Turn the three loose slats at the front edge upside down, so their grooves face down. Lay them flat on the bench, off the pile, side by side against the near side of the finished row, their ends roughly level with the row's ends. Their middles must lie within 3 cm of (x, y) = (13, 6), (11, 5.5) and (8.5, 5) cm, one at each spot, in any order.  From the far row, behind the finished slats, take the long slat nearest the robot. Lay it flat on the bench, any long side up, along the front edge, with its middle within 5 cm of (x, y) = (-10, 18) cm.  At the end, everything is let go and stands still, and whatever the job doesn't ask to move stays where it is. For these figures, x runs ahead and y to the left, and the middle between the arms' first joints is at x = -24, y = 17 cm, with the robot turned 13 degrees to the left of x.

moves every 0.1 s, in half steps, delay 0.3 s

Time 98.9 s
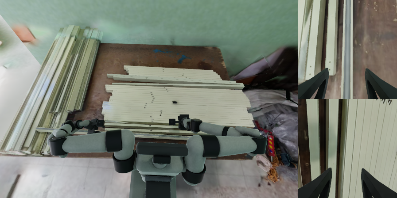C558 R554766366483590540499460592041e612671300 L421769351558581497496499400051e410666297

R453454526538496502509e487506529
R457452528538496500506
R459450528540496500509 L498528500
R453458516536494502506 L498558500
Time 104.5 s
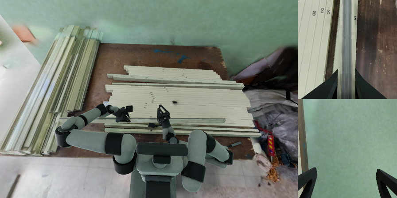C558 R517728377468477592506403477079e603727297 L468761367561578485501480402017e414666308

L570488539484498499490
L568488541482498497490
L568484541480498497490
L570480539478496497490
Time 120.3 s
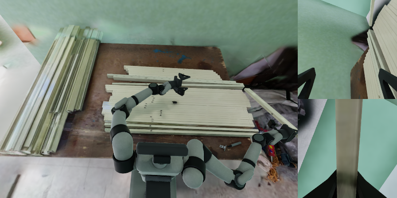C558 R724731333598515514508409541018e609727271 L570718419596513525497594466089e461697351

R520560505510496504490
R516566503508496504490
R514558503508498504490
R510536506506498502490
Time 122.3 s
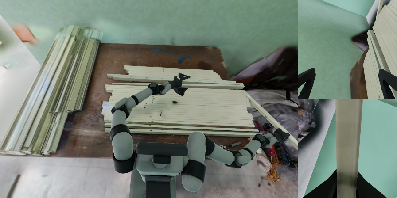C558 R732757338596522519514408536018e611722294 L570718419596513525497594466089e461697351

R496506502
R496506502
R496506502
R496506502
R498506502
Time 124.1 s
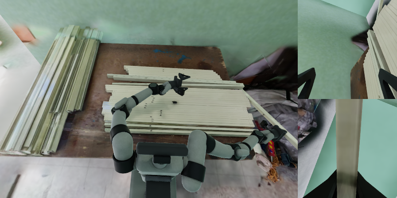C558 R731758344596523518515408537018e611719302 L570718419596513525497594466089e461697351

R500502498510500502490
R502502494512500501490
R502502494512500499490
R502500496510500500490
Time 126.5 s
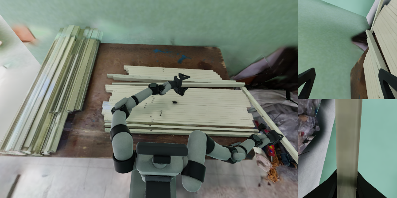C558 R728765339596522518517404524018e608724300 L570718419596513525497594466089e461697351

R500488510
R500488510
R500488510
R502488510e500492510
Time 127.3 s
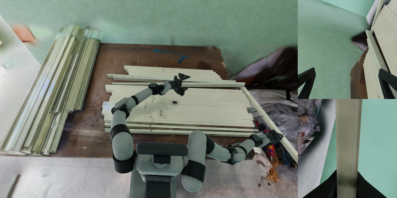C558 R728765339596522518518405524018e608725299 L570718419596513525497594466089e461697351

R502484510
R503484512
R501484512
R500484510e502500496
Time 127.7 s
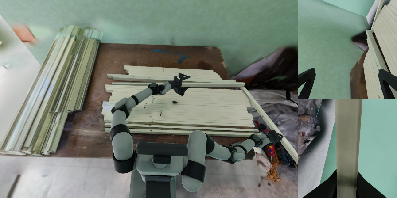C558 R728766339596522518518405524018e608725300 L570718419596513525497594466089e461697351

R501486512
R502490510
R502490508
R502486506
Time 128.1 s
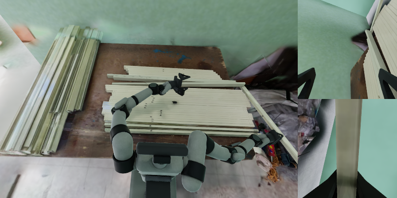C558 R728765340596522519517404524018e608725300 L570718419596513525497594466089e461697351

R502482508
R503486512
R502488510
R502486508
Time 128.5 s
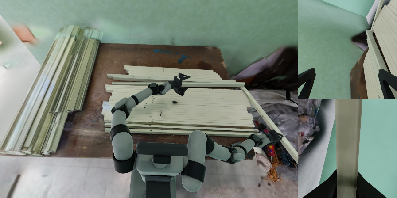C558 R728765340596522518517404524018e608725300 L570718419596513525497594466089e461697351

R504482508
R502484510
R502486510
R502486510
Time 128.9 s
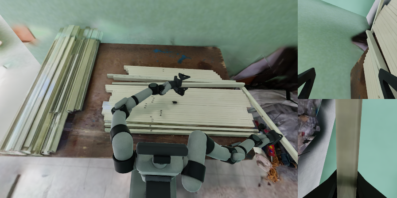C558 R728766339596522518517405524018e608725300 L570718419596513525497594466089e461697351

R501482514
R499478516506502498490
R499480518
R501486514
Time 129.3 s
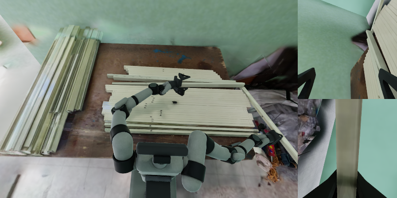C558 R728766339596522518518405524018e608725300 L570718419596513525497594466089e461697351

R500486510
R500484510e500500498
R501486512
R502490510
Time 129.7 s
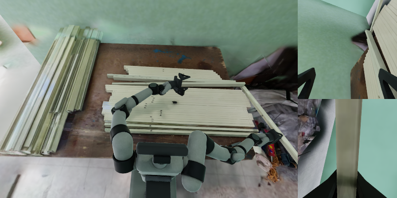C558 R728765341596522518518404523018e608725299 L570718419596513525497594466089e461697351

R500490510
R502486508
R501486512
R500486510
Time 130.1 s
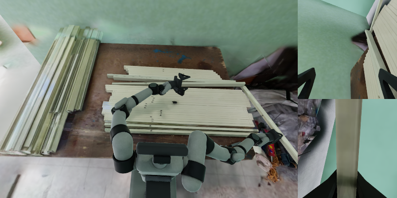C558 R728765340596522517518404523018e608726299 L570718419596513525497594466089e461697351

R500486510
R501488512
R501488512
R502488510
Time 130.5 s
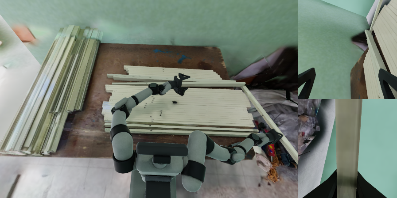C558 R728765340596522517518404523018e608726299 L570718419596513525497594466089e461697351

R501478516502496500490
R501466520500494498490
R503468518
R505478512
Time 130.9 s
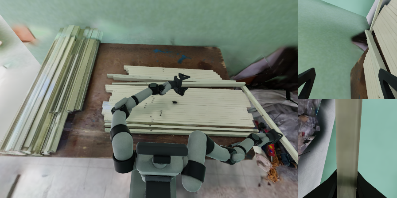C558 R728765340596522517518404523018e608726299 L570718419596513525497594466089e461697351

R502486508
R502486510
R502486510
R502486510
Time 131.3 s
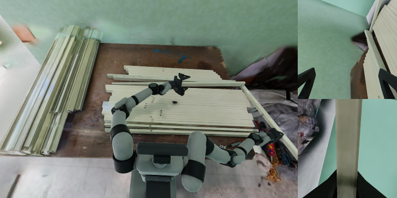C558 R728762342596522519517405525018e608727296 L570718419596513525497594466089e461697351

R502486510
R502486510
R502486510
R500486508
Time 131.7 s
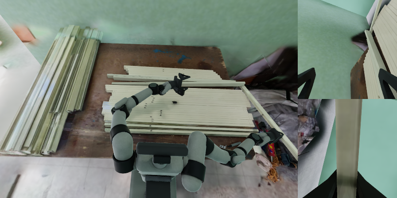C558 R728762341596522519517405525018e608727296 L570718419596513525497594466089e461697351

R500488508
R500488508
R500490506
R500490506
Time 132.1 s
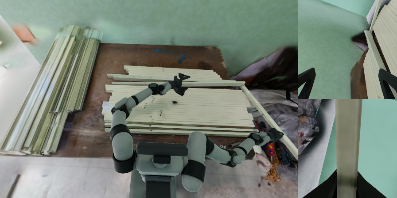C558 R728762342596522519517405525018e608727296 L570718419596513525497594466089e461697351

R496504500506502500490
R490520494510502502490
R483532489514504501490
R481536485516504501490
R479534485514504501490
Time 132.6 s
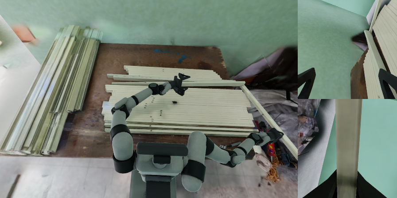C558 R727762342596521519517404524018e607727296 L570718419596513525497594466089e461697351

R477534485514504501490
R469522489514504501490
R462512492514504501490
R460508492512504501490
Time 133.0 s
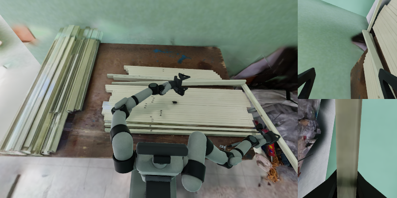C558 R724768339596520518518403515018e605732295 L570718419596513525497594466089e461697351

R463514488510506504490
R467516490508504504490
R474510493508504504490
R480504495506502502490
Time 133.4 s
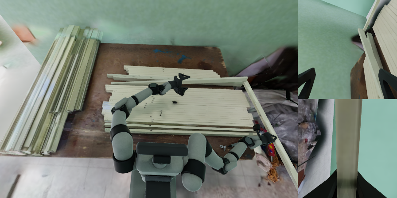C558 R718769338597518517517402506018e600738289 L570718419596513525497594466089e461697351

R482502497506502502490
R486502493
R484506495506500502490
R484506495e480516497
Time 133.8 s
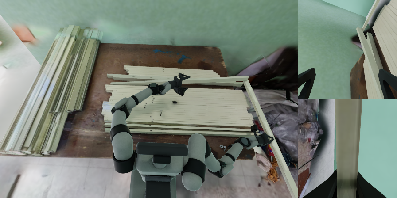C558 R713770336597518515518402501018e596742285 L570718419596513525497594466089e461697351

R484504497506502502490e480516501
R490504502
R494500504
R498498504
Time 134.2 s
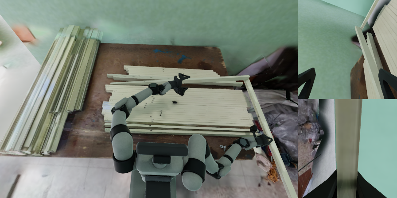C558 R711770335597518515519402498018e594744284 L570718419596513525497594466089e461697351

R498498504
R498498504
R498498504
R498496504
R498496504
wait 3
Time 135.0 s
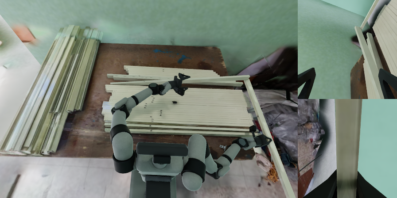C558 R710771335597519514519402497018e592745284 L570718419596513525497594466089e461697351

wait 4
R497490484500498496490 L484524507502488498500
R494480468502498494490 L471548513502478498500
R493480446504498492490 L459570514502474502500
R489490434504500492490 L451574522502472502500
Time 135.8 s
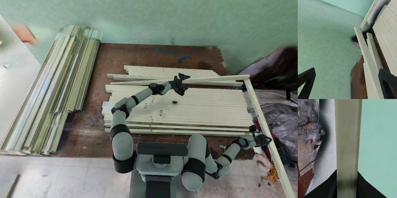C558 R710770335597518515519402496018e592745283 L570718419596512527498594466089e461698350

R490502450 L467542516504482500500
R488496451500500494490 L474536509502486500500e485536487
R487478445502498490490 L473538511504484500500e485544485
R489474444502498490490 L471544511502482500500
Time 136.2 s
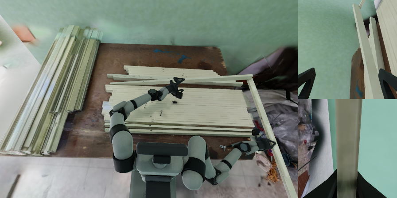C558 R709764326598512515513401493018e589748276 L564730422590511542504594467089e458703348

R485480441500500492490 L465548516502480500500
R481480439500500492490 L467544516502480500500
R485474437500500490490 L473544511502482500500e493546480
R483478437 L470548509502482502500e495554476
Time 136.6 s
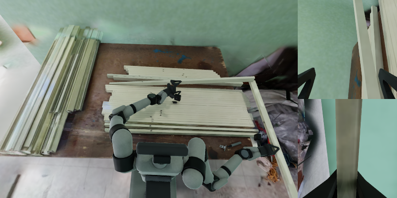C558 R707759316599506516507401492018e585749269 L559737425585509552508595470089e456710346

R479476435500498498490 L468550510502482500500
R481478439 L470546509502484500500
R481486443e463506474 L469542515502482500500
R481490447e461508484 L469542517502480500500e507552474
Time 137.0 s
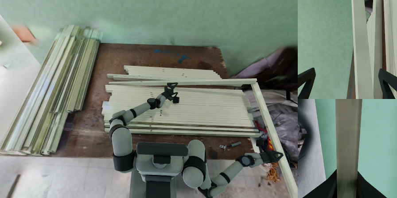C558 R705753306599500516502400491018e580750262 L555744426579508561512596473089e455716343

R484488451 L477536511504482500500e511558469
R488494465 L488532503500488500500
R491498470 L496528498498494500500
R491500474e478506501 L492516506502492498500
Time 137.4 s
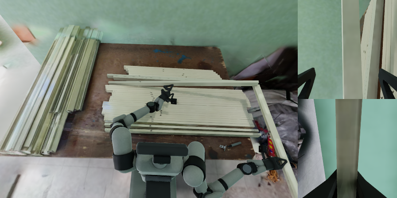C558 R701747295599500517501400490018e573750256 L547753430569507572515596477089e456724339

R491500474498498500490e476510507 L486518507502492500500e509536476
R491502480 L486518505502492500500e509542472
R493502486 L492518498498494500500
R495500486 L504512494
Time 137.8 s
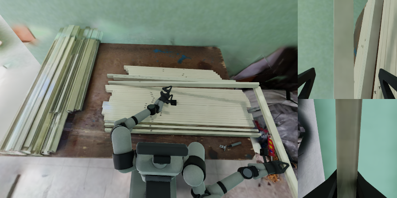C558 R700744290599500517502400491018e570751254 L547758430566507575516596477089e458728337

R495498484e486506511 L500506500500498500500
R495502484e485508515 L496506504502496500500e513526481
R495504486 L496510504502494502500e515530477
R498506490 L496514498
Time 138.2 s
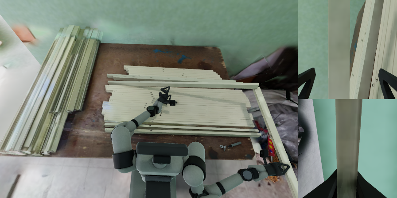C558 R698743287598499518501400492018e568751255 L544761431562506578518596478089e459734333

R500504492 L506504496
R500504494 L504496500
R500504494e496502506 L504496500
R500504494e496502506
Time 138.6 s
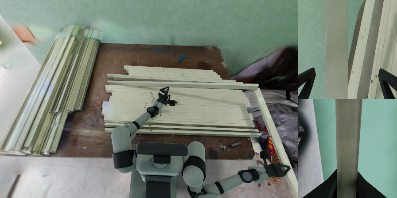C558 R698743286598499518501400492018e566752257 L542763432559506580518596480089e461738330

R500506494
R500510494
R500510494
R500510494
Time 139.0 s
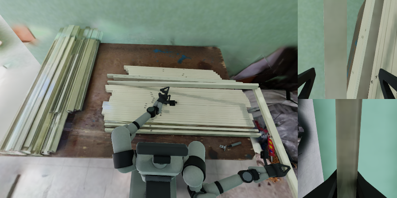C558 R698742286598499518501400491018e566753258 L542762432559505580518596480089e461738330

R500508494
R500508494 L511488522500500500495
R500506496 L522478543500500500495
R500506496 L530470551500502498489
R500506496 L526468549502500498492
R500506496 L519484527e536498508
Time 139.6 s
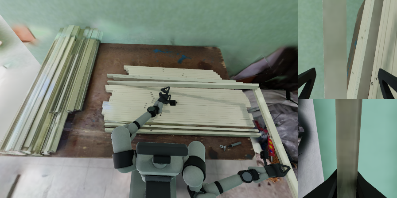C558 R698742286598499518501400491018e566753258 L543762433559506580518596480088e462737331

R500506496 L517492521500502500492e536500504
L517500521498502498492
L519500519
L511490514502500498460
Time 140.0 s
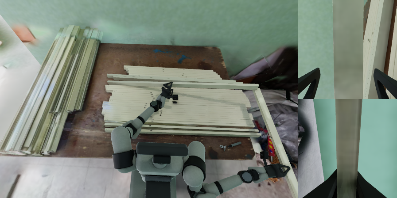C558 R698743286598500518501400492018e566753258 L548757442559505580517597481076e471733336

L504490506502500498460
L498498502502500498460
L496496502502500498460
L498494502502500498460
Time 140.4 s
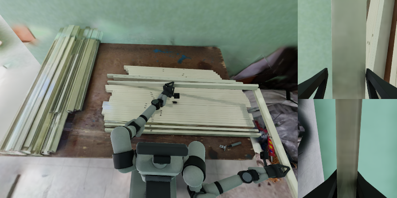C558 R698743285598500518501400492018e565753257 L551757445560507580517596479053e476731338

L498494502502500498460
L498472502
L498450502
L496450504e486512491
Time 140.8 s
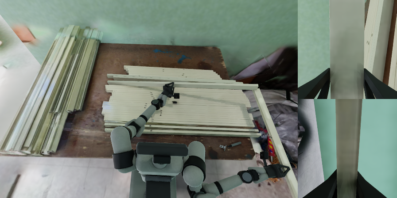C558 R698743285598500518501400492018e565753257 L551758445560507580517596479045e476732338

L498470504e498508494
L500488500
L500488502
L500480504
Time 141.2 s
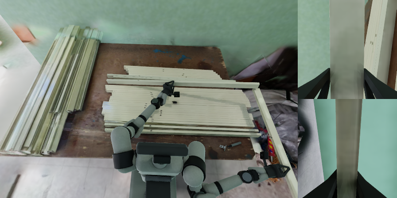C558 R698743285598500518501400492018e565753257 L551753445560508580516596478045e474733337

L500480504
L500480504
L500480504
L500480504
L500480504
L500480504
L500484504
L500490502
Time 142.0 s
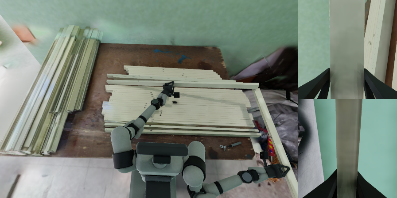C558 R698743285598500518501400492018e565753257 L551754444560508580517596477045e474733337

L500492502
L500492502
L500494502
L500494502
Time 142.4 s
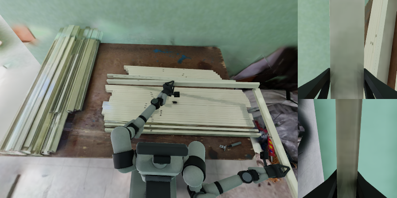C558 R698743285598500518501400492018e565753257 L551753445560507579517596478045e474733337

L500496500
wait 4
R530494493
R557490487498502500490
R575478484496504498490
R572460495 L495484486492498508490
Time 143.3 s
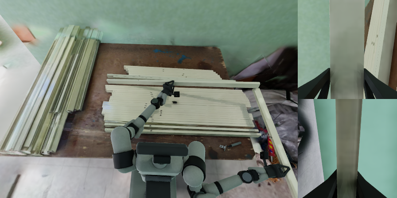C558 R698743285598500518502400492018e567752258 L551752445560506580517596479045e474733337

R568450501498498496490 L493468472485498519490
R558452501 L491466470483500519490
R552448506496496498490 L486490469481502515490
R548444508 L482504467477500515490
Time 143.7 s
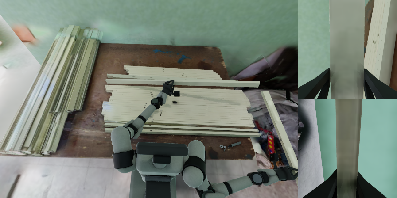C558 R710743281599502515502400494018e576749259 L550750445559508580516596479045e472734336

R548434508496496500490 L484504465477498513490
R547428514498494500490 L484506461475498513490
R543430520496492500490 L486508455471498511490
R535438518498494500490 L486510461474498509490
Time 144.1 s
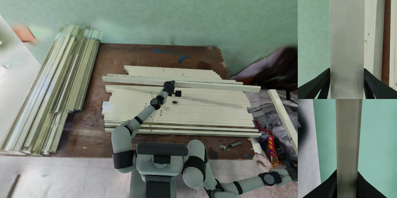C558 R722733281599501516502400497018e588743260 L549744436558526577504593465045e463735333

R526442533496490502490 L486512455471498511490
R520444547496486506490 L485512445465498514490
R503458568494480510490 L485506445465498512490
R488472577495480512490 L488506449468498510490
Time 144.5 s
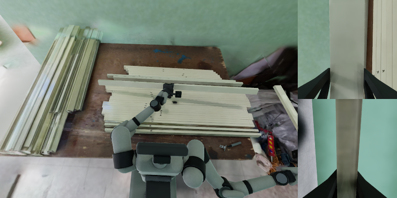C558 R729721283598502520502400499018e596737261 L547744428554543572500586449045e457735332

R481490567497482512490 L486510459474498509490
R477498563497484512490 L484514459476498509490
R473502567497484512490 L482520455474498509490
R469504574497482512490 L484520451474500507490
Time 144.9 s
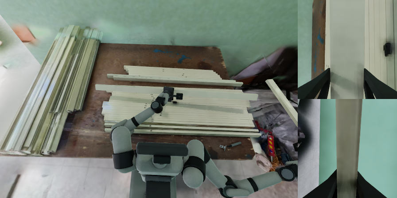C558 R730715294595509530509400502018e600734262 L546745418551560562495573432045e454733333

R471506569497482514490 L483524445474500507490
R471504567497482514490 L481530441472498507490
R467502574495482512490 L479536439470498507490
R477494555496486506490 L486526459480500505490
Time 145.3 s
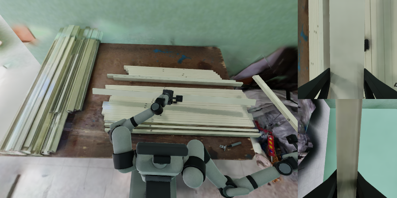C558 R725715307590517540516402506018e600734262 L543747409547572552492561422045e452730333

R474490553498488508490 L484526459482498503490
R471494557497488512490 L479532445476498503490
R461494574497482512490 L479540431470500505490
R459488570494484510490 L477546429470498507490
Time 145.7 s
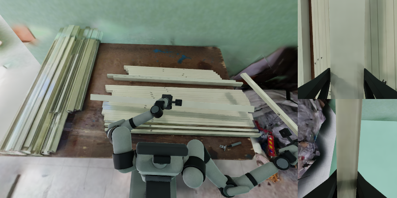C558 R719717319583527549524404512018e600733263 L541752397544581539491547412045e449729332

R457486564492488510490 L477546429470498505490
R453486564493488512490 L477542429470498503490
R468488546496490508490 L482530455480498503490e486494495
R468486542496492506490 L484532451480500505490e486494495
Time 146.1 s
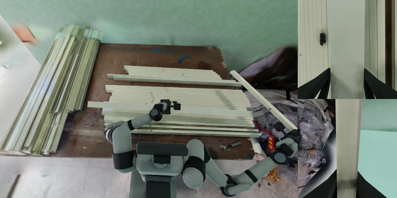C558 R713718330576535555531406517018e601733264 L538756387542586529492535407045e446729331

R460490544492492508490 L479532445476498505490
R447488559490488510490 L477536431472498505490
R466484542494492506490 L484530451478500503490
R466482542494494506490 L484532451480500503490
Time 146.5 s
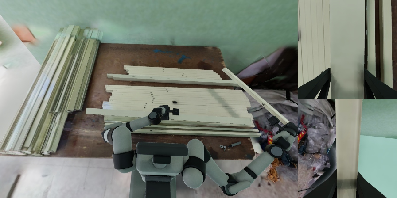C558 R705717340570543557536410524018e602732265 L535763375541590514492519402045e443728329

R458488544492494510490 L483536437478498503490
R443486561491488512490 L481540427474498505490
R460480546494490506490 L485534445480500505490
R464480542494492504490 L485532447486500503490
